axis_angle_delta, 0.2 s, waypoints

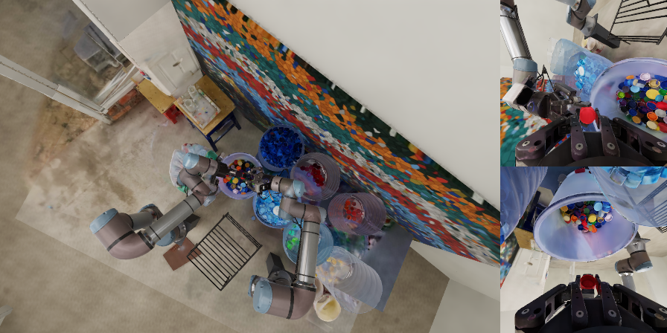R 514 107 345, -18 87 -46, -98 -20 0, 33. L 511 122 350, 16 -80 -58, -12 57 -81, 34. Camera 476 56 1569, 8 4 -100, 43 -90 0

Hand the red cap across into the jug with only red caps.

right position: 0.0 0.0 0.0; rotation: -0.51 0.84 -0.16 0.1; gripper: 0.0
left position: 0.0 0.0 0.0; rotation: -0.39 -0.92 -0.08 0.1; gripper: 5.4
